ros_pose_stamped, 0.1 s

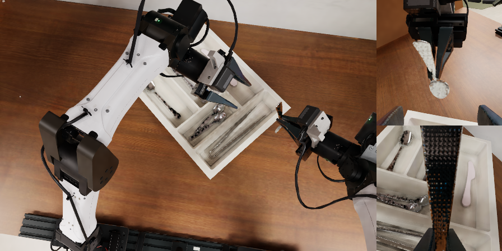R 349 -194 198, 53 74 -41, 85 -48 21, 9. L 370 -74 264, -31 -91 -28, -89 38 -27, 54. Camera 152 6 747, 26 4 -96, 15 -99 0
right_pose: {position: {x: 0.3487, y: -0.1939, z: 0.1980}, orientation: {x: -0.696, y: -0.471, z: -0.507, w: 0.190}}
right_gripper: {position: 0.0093}
left_pose: {position: {x: 0.3699, y: -0.0739, z: 0.2640}, orientation: {x: 0.371, y: -0.709, z: 0.415, w: 0.433}}
left_gripper: {position: 0.0536}

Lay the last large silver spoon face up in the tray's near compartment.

right_pose: {position: {x: 0.3432, y: -0.1555, z: 0.2156}, orientation: {x: -0.638, y: -0.493, z: -0.542, w: 0.238}}
right_gripper: {position: 0.0000}
left_pose: {position: {x: 0.3578, y: -0.0873, z: 0.2742}, orientation: {x: 0.362, y: -0.688, z: 0.422, w: 0.466}}
left_gripper: {position: 0.0535}
